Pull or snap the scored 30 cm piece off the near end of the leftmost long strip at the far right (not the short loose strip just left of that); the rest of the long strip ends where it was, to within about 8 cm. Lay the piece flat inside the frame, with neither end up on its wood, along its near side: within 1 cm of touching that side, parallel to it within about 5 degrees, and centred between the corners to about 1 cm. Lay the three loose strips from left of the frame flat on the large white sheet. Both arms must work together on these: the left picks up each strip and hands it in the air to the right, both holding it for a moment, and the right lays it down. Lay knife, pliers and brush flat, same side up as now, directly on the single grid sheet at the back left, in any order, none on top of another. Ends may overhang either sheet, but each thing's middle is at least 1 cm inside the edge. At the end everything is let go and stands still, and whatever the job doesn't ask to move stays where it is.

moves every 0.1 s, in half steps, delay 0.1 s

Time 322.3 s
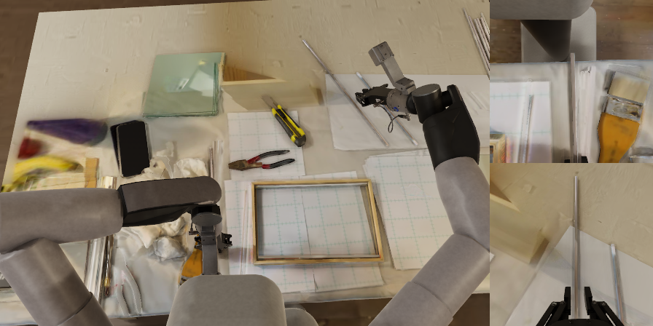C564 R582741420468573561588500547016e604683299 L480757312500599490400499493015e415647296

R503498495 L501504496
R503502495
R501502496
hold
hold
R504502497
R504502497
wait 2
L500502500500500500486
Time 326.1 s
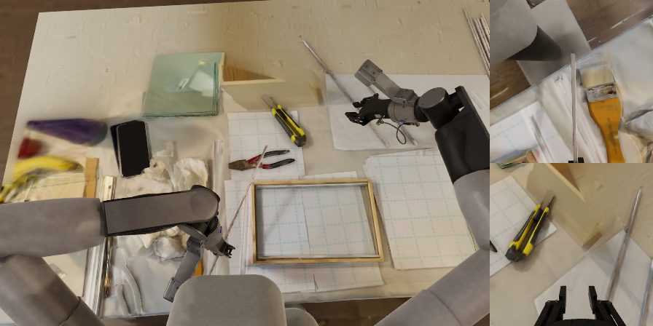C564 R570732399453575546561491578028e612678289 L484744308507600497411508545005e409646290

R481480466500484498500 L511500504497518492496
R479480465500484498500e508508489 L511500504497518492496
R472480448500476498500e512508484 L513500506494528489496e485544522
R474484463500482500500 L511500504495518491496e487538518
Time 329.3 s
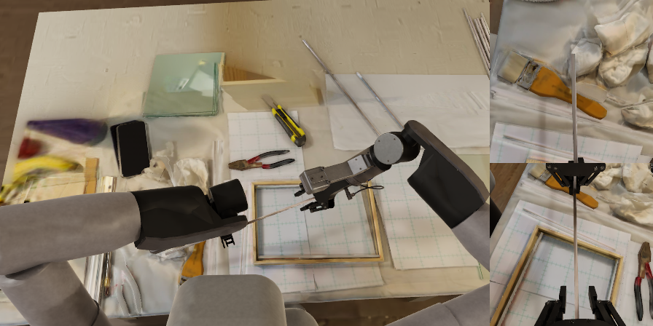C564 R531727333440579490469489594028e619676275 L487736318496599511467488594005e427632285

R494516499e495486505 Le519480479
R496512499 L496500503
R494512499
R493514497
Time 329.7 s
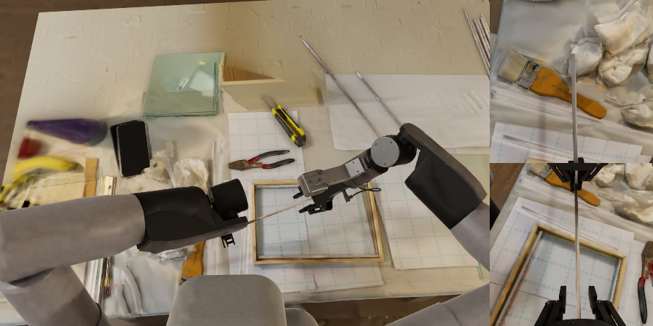C564 R530730333440579490469489594028e618675276 L487736319496599511467488594005e430629283

R493510497 Le509492491
R496504499 Le508492489
hold
hold
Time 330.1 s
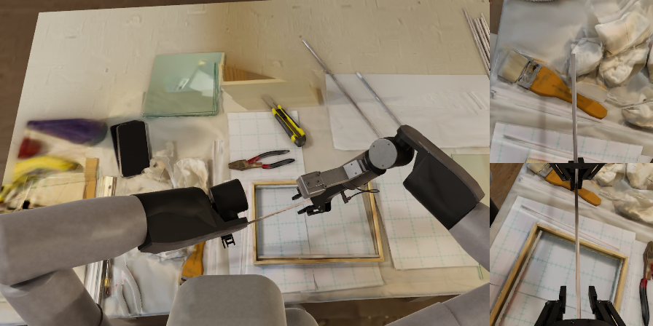C564 R530731333440579490468489594028e618675276 L487736318496599511467488594005e431629282

hold
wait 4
R500500500500498500472
R500500500500498500472
R500500500500500500484
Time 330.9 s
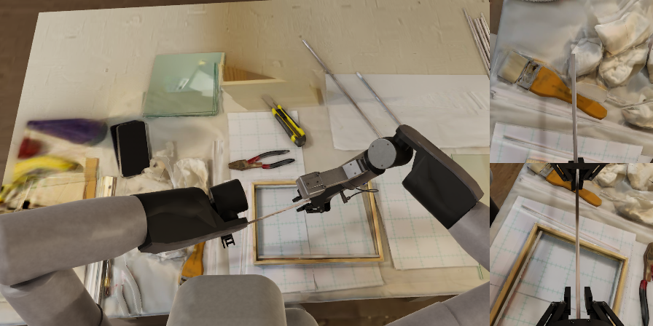C564 R530731333440579489467488594011e618675276 L487737318496599511467488594005e431629282

hold
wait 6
L500500500500500500540
L500500500500500500540
L500500500500500500540
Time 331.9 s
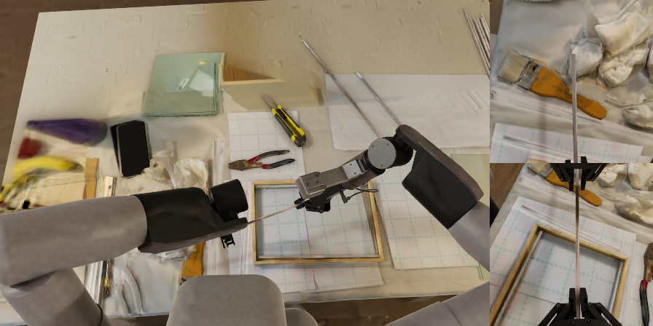C564 R530731333440579489467488594005e618675276 L487737318496599511467488594023e431629282

L500500500500500500520
L500500500500500500507
hold
hold
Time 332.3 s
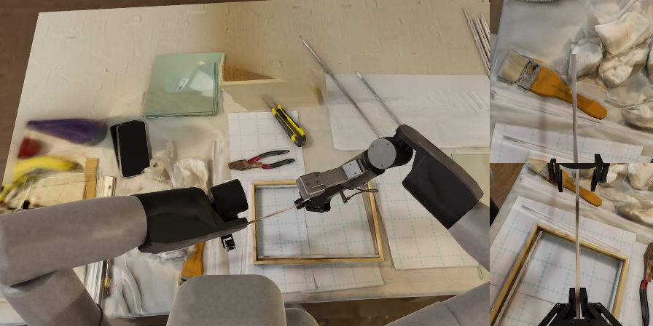C564 R530731333440579489467488594005e618675276 L487737318496599511467488594052e431628281

hold
L499470496
L499440494498498500500
L504448501
R520504523498512500496 L503486506503490495500
R539508545498524502496 L497512505501484496500e517486481
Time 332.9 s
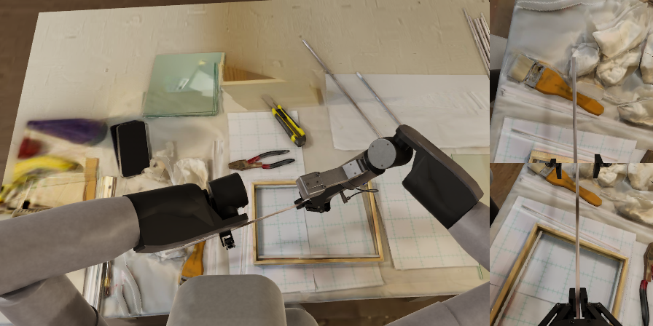C564 R530731334440579490469488594005e618675276 L487729317496599510465489593052e429627279

R542510548498524502496 L491516505502486500500
R544510548498524502496 L491516505500484500500
R546510554498528502496 L490518503500482498500
R544510548498526502496 L490516503500486498500e491506509
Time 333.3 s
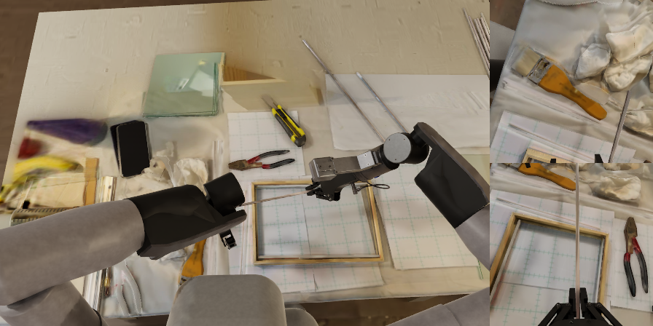C564 R538733344438578500486489598005e620677274 L486732318497599510454490588052e432625276

R544510548499526504496 L490514501498484498500e482512517
R546512554497528505496 L493516497495482497500
R544512548496524503496 L492516501497484496500
R543512546498524502496 L490514501498482498500e486510512
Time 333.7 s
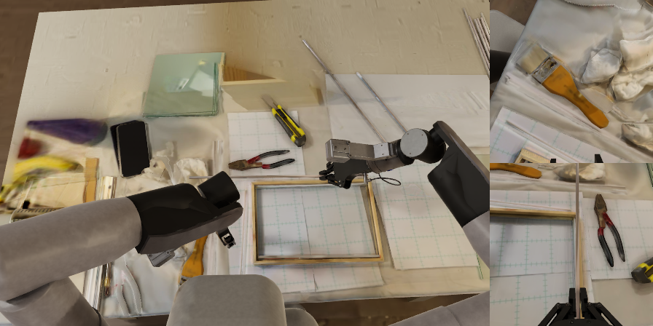C564 R547734354437577511504490599005e620678273 L484735318498600508444492582052e431626278

R546512552498528502496 L488514500496480499500e480514517
R543512546496526503496 L493514497493484497500
R543510546498524502496 L492512501495482497500
R546512552498526502496 L490510503493478497500e484512515
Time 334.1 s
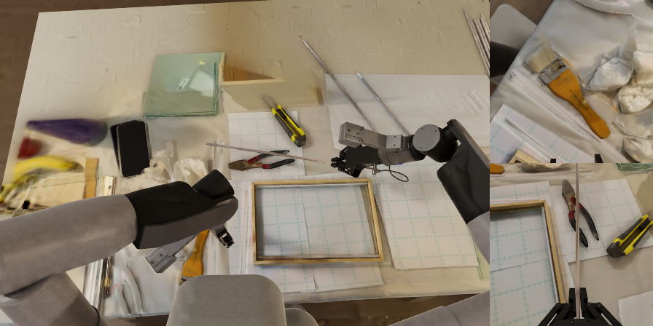C564 R556736364438576522523491597005e620679273 L482738318499600505433495575052e429628279

R541512546498524502496 L490508503496482499500e477518520
R541512546498524502496 L494510501493482497500
R544512552496526503496 L494508501492480497500
R541512546496524503496 L491508505492482499500e488516518
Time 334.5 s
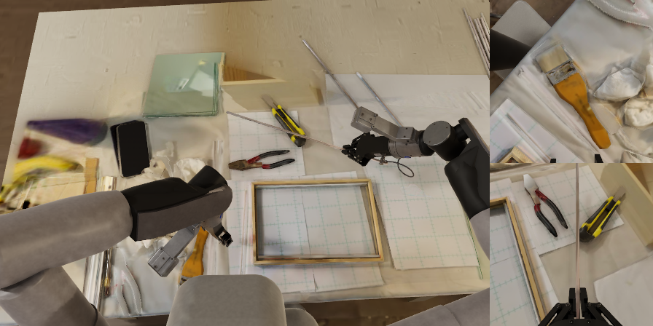C564 R565738374441574532540492591005e620679274 L481740318500600501424499564052e427629282

R541512546498524500496 L491508505492482501500e485520524
R546512552498526502496 L494508503488482502500
R539510547498524502496 L494506503490484501500
R541512546498524500496 L491506505490484503500e493518521
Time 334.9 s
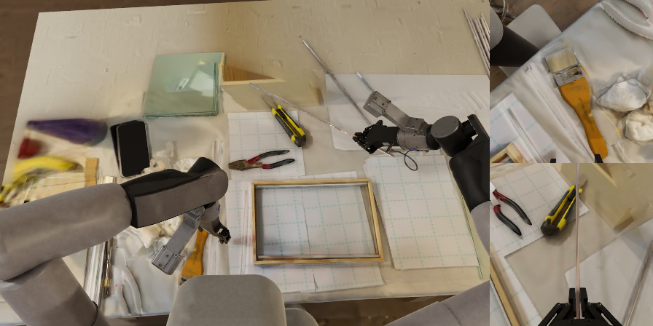C564 R574740384447574542557494582005e619679277 L479741319499600494416503554052e426632285

R542512552498526502496 L489506506491484505500e488522526
R542510548498524502496e491514522 L497506505490486501500
R541512546498522502496e491516524 L494506503490488503500
R544514552498526502496 L486508504489486506500
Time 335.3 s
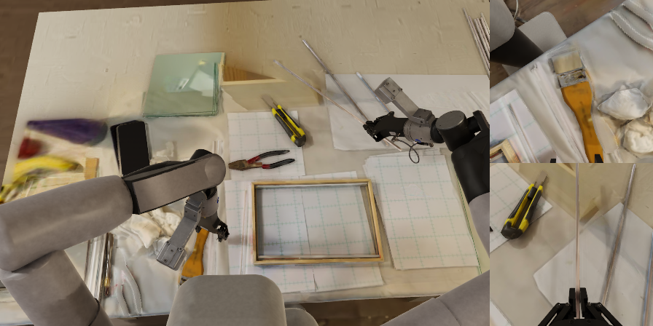C564 R582741394454573550570496571005e617680281 L477742319497599487410503544052e426634288

R539516545496524503496 L489506506489486506500e491522524
R537514545498522502496 L487506506489486508500e486528526
R542518550498524502496 L490508501486484504500
R539520547498524502496 L488508504489486506500
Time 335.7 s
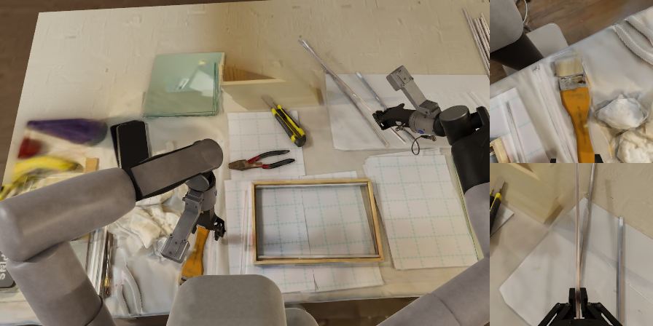C564 R591743404462573557582499557005e614682286 L475743320494597478406502534052e427637292

R520514525498514500496 L490506503495492505500
R508524511 L492504503494494503500e480524517
R503530510500502500496 L492502501492492503500e471530521
R503534506 L496504501494492501500
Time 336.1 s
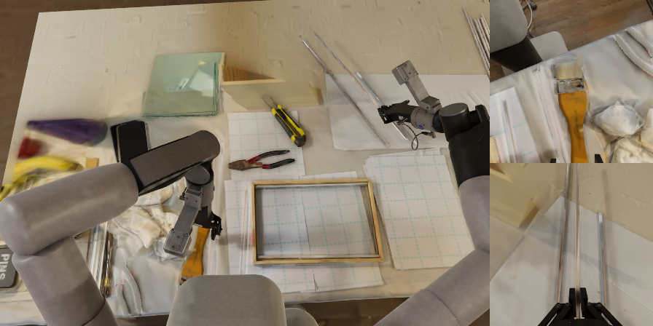C564 R596747409467573560587499549005e612683290 L472744320492596473404500528052e427639294

R503528506500502500496 L496504501496494501500
R503522506 L496502503496494501500e484520513
R501518504500502500496 L496502501496496503500e480524513
R501516504 L500502500496496499500
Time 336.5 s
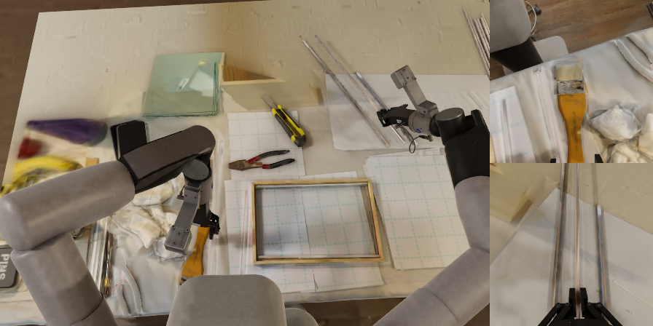C564 R597752410467573560588500548005e611685292 L471744320492595470403499524052e425642296

R499514504
R501514504500502500496 L496502503496496501500
R501514504 L496502501496496503500
R498510502 L496502501e493510505
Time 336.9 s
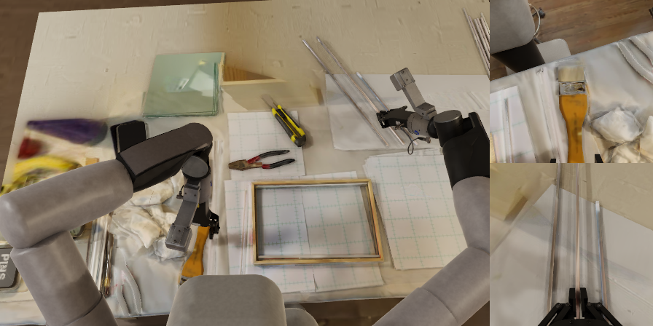C564 R597755411468573561588499547005e611686292 L471745320492594467402500522052e423644297

R496504503 Le488512504
R496500503
hold
hold
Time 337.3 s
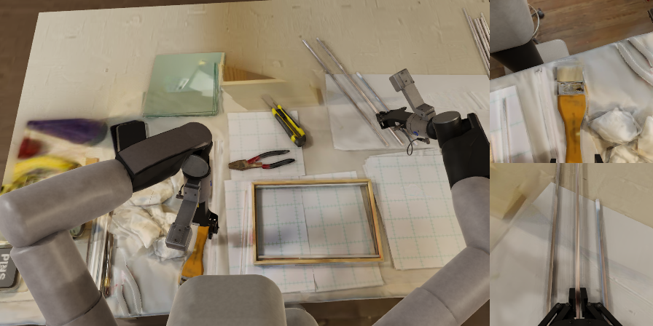C564 R597756411468573561588500547005e610687293 L470745320492594467402499522052e423645298

hold
hold
hold
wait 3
R500498500500500500514 L499516496
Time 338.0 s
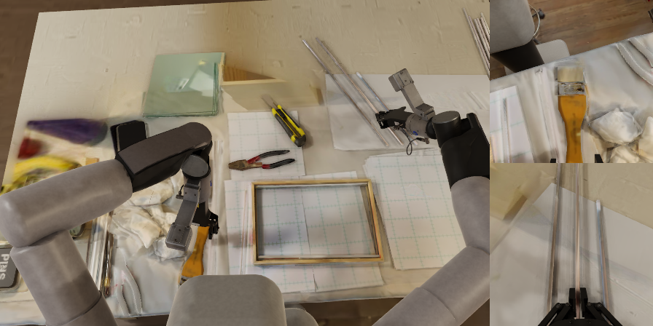C564 R597756411468573561588499547005e610686293 L471745320492594467402499522052e422646298

R500498500500500500512 L499530492
R505474493500500500509 L500534488
R506456489 L500528488
R508452489 L499524490
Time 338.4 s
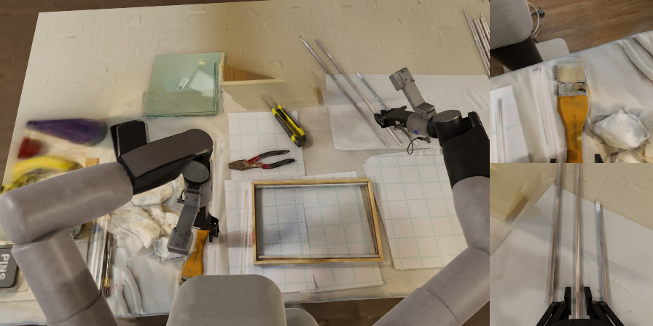C564 R597753410468573560588499547016e611686292 L470750319492594467402499521052e421648299

R505472491 L499514494
R505478491 L501510496
R504478489 L501512496e489514506
R505476491 L499512494e489516506
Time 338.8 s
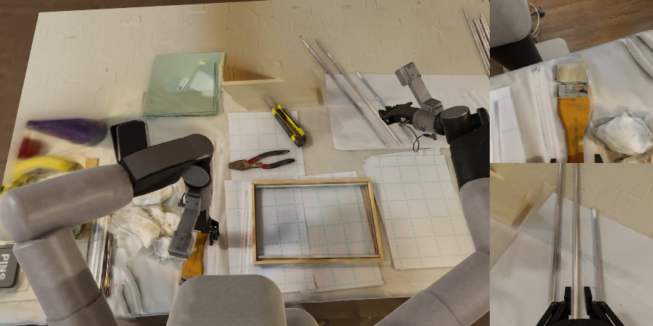C564 R598747409468573561588499547016e613683289 L470753318492594467402499521052e421650300

R503482493 L499510494
R503486493 L499508496
R503486493 L499508496
R503486493 L500508498
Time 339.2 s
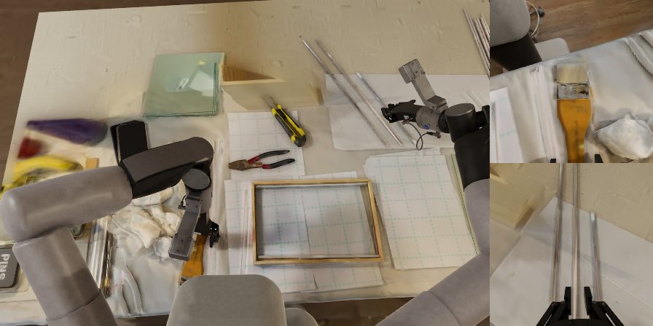C564 R598743408468573561588499547016e613682288 L470755317492594467402499521052e419652301

R503488493 L500508498
R503492493 L500506498
R501496496
R501500496
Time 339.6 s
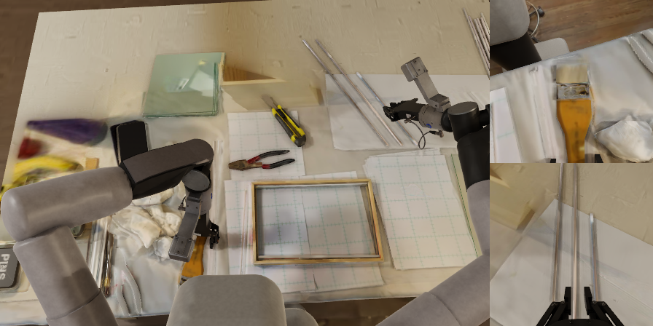C564 R599741408468573561588499547016e614682287 L470756317492594467402499521052e419653302

R501502496
R501502496
R501502496
R501502496
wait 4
L500500500500500500460
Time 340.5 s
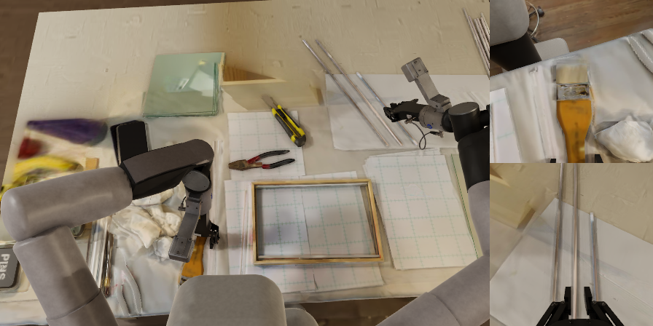C564 R599741407468573561588499547016e614681287 L470756317492594467402499522052e419653302

L500500500500500500460
L500500500500500500461
L500500500500500500463
L500500500500500500463
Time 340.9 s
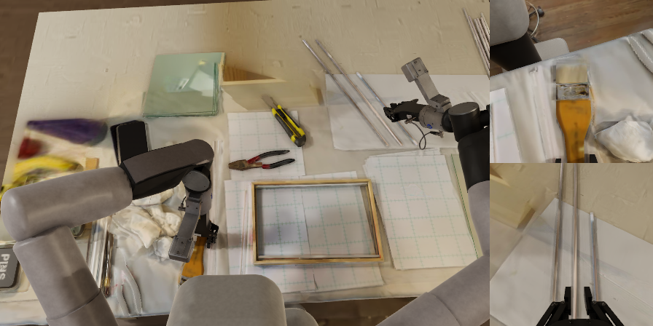C564 R599741407468573561588499547016e614681287 L470756317492594467402499522038e419652301

L500500500500500500463
L500452500
L500404500
L499428508
L498476510
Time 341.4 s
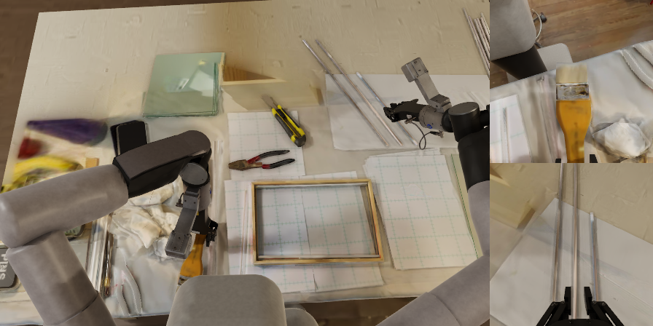C564 R599741407468573561588499547016e614681287 L470746316493594466402500521038e419647298

L498498502
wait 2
L509496519500484500490
L521492535502468500490
L521492545504462501490
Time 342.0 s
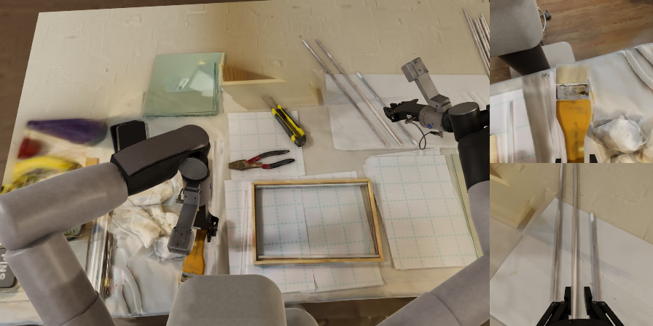C564 R599741407468573561588499547016e614681287 L472744318495594466401500514038e421646297

L521492545502462502490
L519494546502462502490
L519496546504462501490
L516496542502462500490
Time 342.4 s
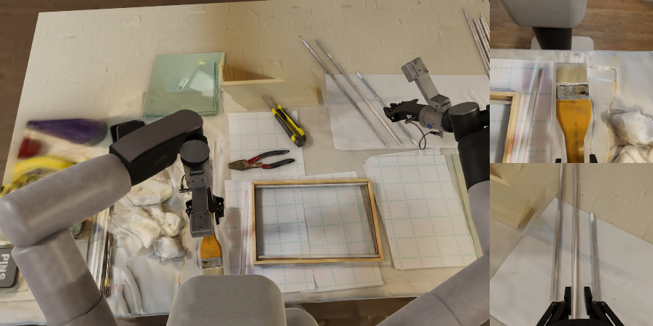C564 R599741407468573561588499547016e614681287 L477742327504594467401500485038e423645298

L516496542502462500490e489518510
L515498544502462500490e483522511
L518496542501462496490
L514494542502462498490
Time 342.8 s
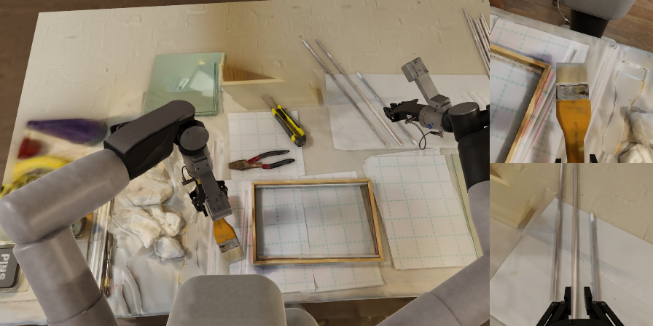C564 R599741407468573561588499547016e614681287 L480742336513595471409500458038e422648299

L512496543502462500490
L511498545502464500490e487520510
L509498545500464500490e481526511
L510496543499462496490
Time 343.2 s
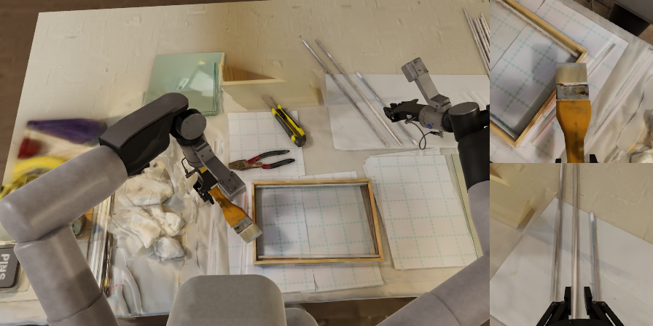C564 R599741407468573561588499547016e614681287 L483741345520595477424501435038e422649300

L510496543502462498490
L505496546502462500490
L503498546500462500490e491518509
L503500548500462500490e490524512
